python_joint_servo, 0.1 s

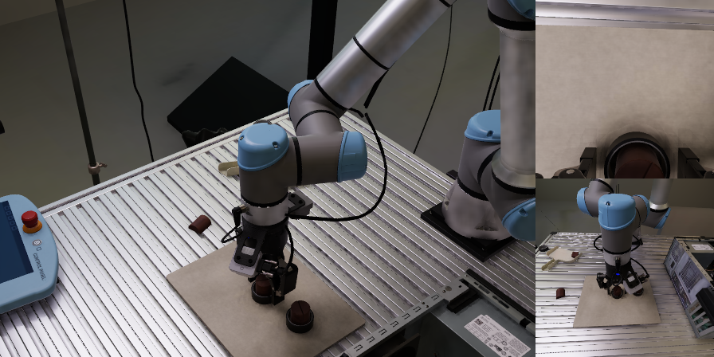R joints 60 -78 127 -139 -89 -31, 457 -102 27, 0 0 -100, -1 100 0, 60. Camera 931 535 891, -47 -63 -62, -80 60 0
arm.servo_j([1.055, -1.359, 2.212, -2.429, -1.557, -0.533])
arm.gripper.move(0.060)

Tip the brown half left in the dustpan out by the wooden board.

arm.servo_j([1.045, -1.417, 2.189, -2.344, -1.561, -0.544])
arm.gripper.move(0.059)
